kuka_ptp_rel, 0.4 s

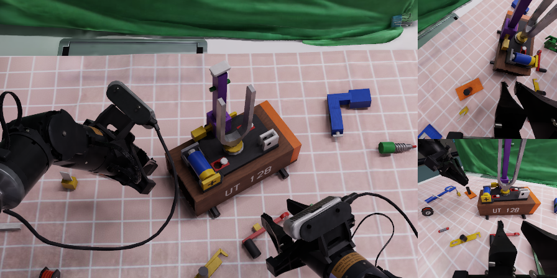R joints 32 90 -22 -5 -37 8, 303 -83 102, 71 54 -45, 56 -82 -9, 43. L joints -16 97 -68 -29 43 46, 376 124 127, 32 -42 -85, -72 -69 7, 18. Camera -1 14 861, 49 1 -87, 3 -100 0

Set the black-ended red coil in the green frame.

R: PTP_REL {A1 -6.43, A2 -6.74, A3 3.36, A4 -9.68, A5 9.33, A6 5.87}
R: GRIP(41.7)
L: PTP_REL {A1 1.77, A2 -6.25, A3 7.52, A4 5.08, A5 0.49, A6 -8.01}
L: GRIP(17.1)
